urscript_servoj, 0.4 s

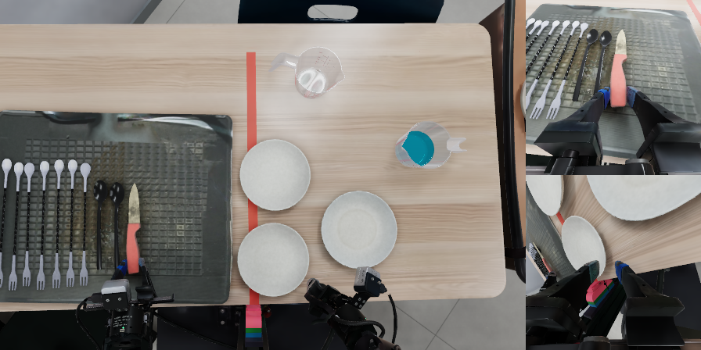R joints -37 21 -5 102 62 -14 -34, 139 -129 49, 40 35 -85, -42 -75 -51, 24. L joints 31 -27 17 74 -34 12 -23, 179 235 27, 84 9 -54, 10 -100 -1, 24. Camera 295 11 857, 7 -4 -100, 1 -100 4
servoj([-0.6371, 0.3687, -0.0894, 1.7839, 1.0860, -0.2470, -0.5853]) # right
rq_move(189) # right
servoj([0.5477, -0.4699, 0.2937, 1.2888, -0.5933, 0.2031, -0.4098]) # left
rq_move(189) # left

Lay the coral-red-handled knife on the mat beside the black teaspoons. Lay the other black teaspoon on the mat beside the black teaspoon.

servoj([-0.6362, 0.3672, -0.0917, 1.7824, 1.0856, -0.2513, -0.5938]) # right
rq_move(190) # right
servoj([0.5018, -0.4436, 0.3030, 1.2006, -0.5904, 0.1745, -0.4493]) # left
rq_move(148) # left
